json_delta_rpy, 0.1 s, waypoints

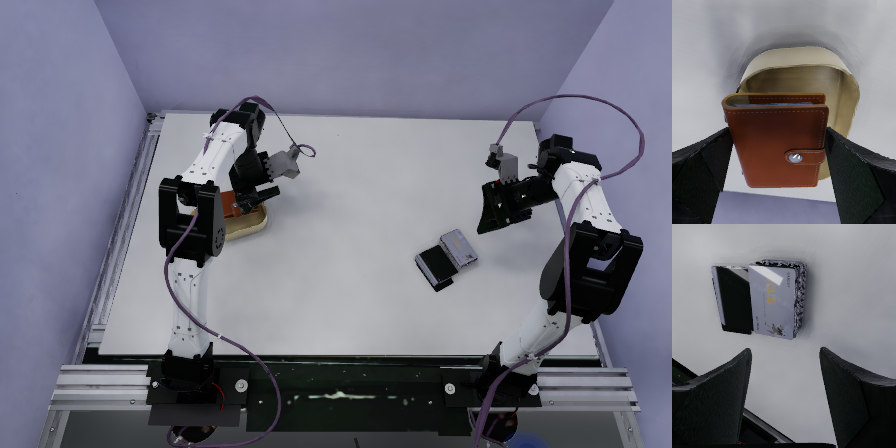R 339 -322 119, 21 48 -85, 46 -82 -34, 54. L 432 250 67, 1 -10 -99, -95 -32 2, 73. Camera -165 54 957, 51 -3 -86, 1 -100 4

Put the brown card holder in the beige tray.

{"right": {"position": {"x": 0.2, "y": -0.2, "z": -0.3}, "rotation": {"roll": 0.1, "pitch": 0.2, "yaw": 0.1}, "grip": 0.63}, "left": {"position": {"x": 1.0, "y": 7.2, "z": 8.6}, "rotation": {"roll": 0.8, "pitch": -0.8, "yaw": 1.1}, "grip": 0.37}}
